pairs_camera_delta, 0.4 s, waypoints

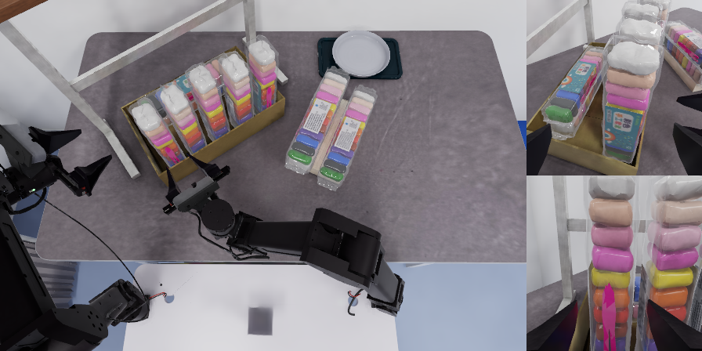R -191 -26 740, -59 -76 26, 81 -56 19, 55. L -343 -57 640, 58 -51 63, 77 59 -24, 88. Camera 868, -1 -35 -94

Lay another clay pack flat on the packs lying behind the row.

R: position x=+117 y=-1 z=-18 rotation rx=-9.2 ry=+6.3 rz=-4.6 grip=+1 | L: position x=+104 y=+44 z=+8 rotation rx=-2.6 ry=-1.5 rz=+0.6
